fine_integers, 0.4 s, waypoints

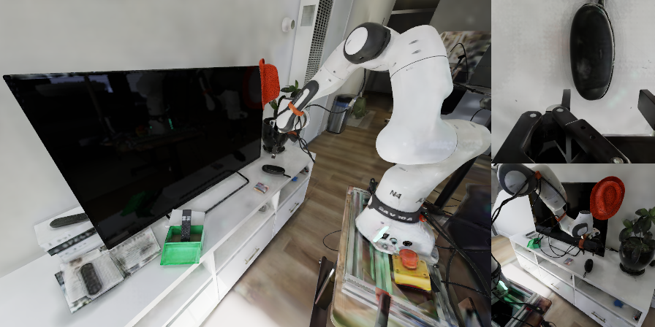R 520 -342 137, 11 1 -99, -15 99 -1, 70. Camera 199 598 678, 41 -74 -53, -86 -50 3
52006,-34174,13726,-2348,30205,43,6960

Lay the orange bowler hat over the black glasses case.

48182,-30623,26568,-542,29778,710,5228
